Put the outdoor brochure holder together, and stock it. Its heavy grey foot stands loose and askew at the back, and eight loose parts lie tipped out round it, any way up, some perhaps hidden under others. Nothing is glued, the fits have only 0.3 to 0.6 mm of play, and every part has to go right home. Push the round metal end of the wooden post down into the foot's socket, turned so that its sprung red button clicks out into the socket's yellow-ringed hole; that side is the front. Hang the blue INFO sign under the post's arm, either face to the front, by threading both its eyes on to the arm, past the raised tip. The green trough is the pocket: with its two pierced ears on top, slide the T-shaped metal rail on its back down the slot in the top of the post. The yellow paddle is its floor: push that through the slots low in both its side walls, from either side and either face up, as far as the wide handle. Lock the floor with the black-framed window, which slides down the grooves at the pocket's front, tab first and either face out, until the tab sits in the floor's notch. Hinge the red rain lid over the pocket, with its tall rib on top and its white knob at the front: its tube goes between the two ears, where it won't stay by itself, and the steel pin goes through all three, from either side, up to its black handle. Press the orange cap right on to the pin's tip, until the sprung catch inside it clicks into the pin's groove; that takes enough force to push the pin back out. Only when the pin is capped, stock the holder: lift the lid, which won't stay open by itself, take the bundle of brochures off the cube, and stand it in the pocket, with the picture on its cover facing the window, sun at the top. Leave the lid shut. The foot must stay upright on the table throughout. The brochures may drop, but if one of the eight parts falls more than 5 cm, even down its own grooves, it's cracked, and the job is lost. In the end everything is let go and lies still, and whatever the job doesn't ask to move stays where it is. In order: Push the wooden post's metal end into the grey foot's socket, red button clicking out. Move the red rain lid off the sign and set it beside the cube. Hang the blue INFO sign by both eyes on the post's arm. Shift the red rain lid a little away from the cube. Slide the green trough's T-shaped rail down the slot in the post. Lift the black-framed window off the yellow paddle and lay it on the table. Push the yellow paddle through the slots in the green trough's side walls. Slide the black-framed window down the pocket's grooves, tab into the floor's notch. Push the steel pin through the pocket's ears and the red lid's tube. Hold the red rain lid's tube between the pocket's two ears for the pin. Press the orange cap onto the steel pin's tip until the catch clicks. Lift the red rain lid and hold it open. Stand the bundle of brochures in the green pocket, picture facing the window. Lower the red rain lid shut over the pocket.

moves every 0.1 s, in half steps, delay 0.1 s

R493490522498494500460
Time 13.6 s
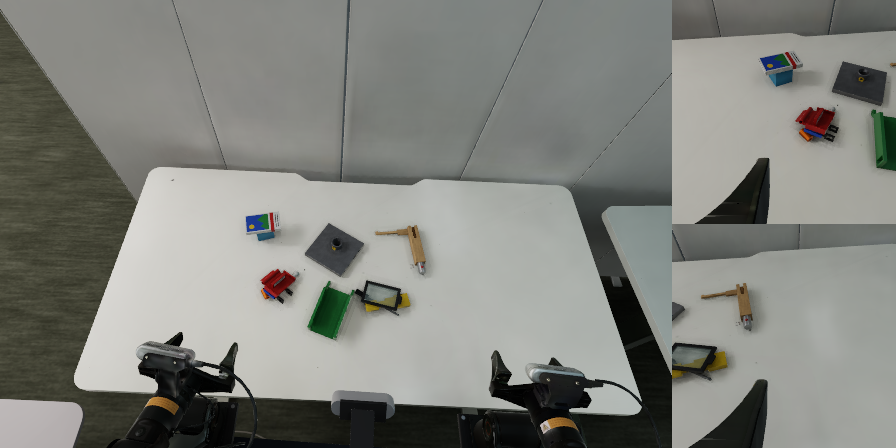C558 R592691294506552585599504490101 L441689301519549585598497480102

R487478543498490500460
R480472567498486502464
R475466580500484502484
R473464586500484502495
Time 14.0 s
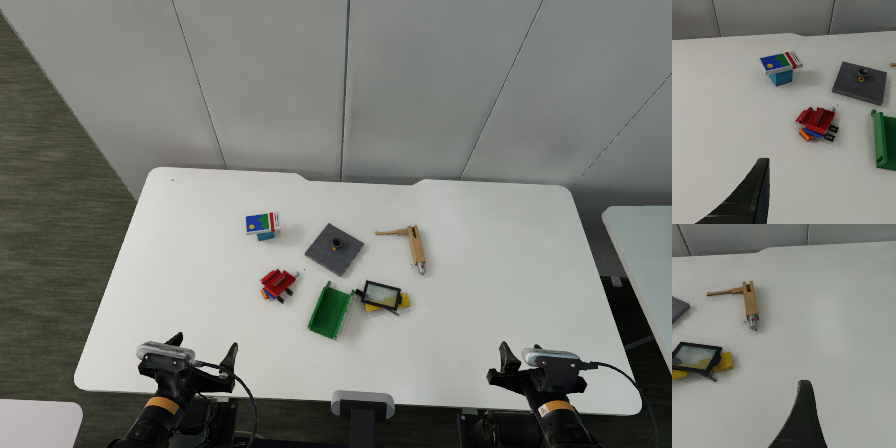C558 R591690300502555583600505494053 L441689301519549585598497480102

R480470563502488500500
R480478565502488502500
R479484574500490502500
R477484586500488502500
